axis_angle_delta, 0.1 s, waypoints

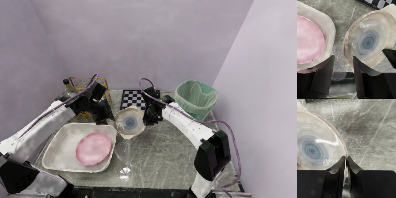R 324 -55 181, 41 22 -88, -9 -96 -28, 5. L 297 137 236, 46 -15 -88, 32 -89 32, 39. Camera -99 -64 803, 70 0 -71, 3 -100 2

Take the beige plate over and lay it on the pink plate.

right position: 0.5 0.2 0.9; rotation: 0.54 -0.83 -0.14 2.7; gripper: 0.0
left position: 0.4 0.4 0.4; rotation: 0.50 -0.61 0.61 2.8; gripper: 4.0
